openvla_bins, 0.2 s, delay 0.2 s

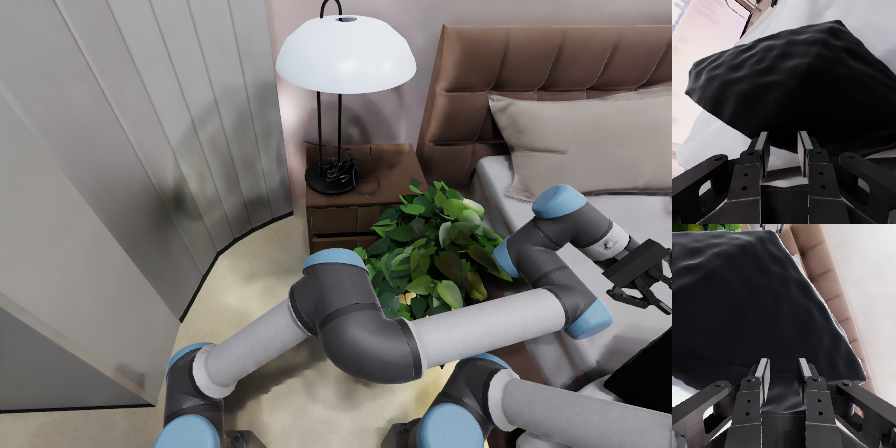R 827 377 373, 4 -55 83, 41 -75 -52, 25. L 630 144 600, 76 65 -3, -60 71 36, 25. Camera 1187, 0 -68 -73

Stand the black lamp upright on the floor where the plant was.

124 128 126 128 128 128 93 126 127 126 128 128 128 95
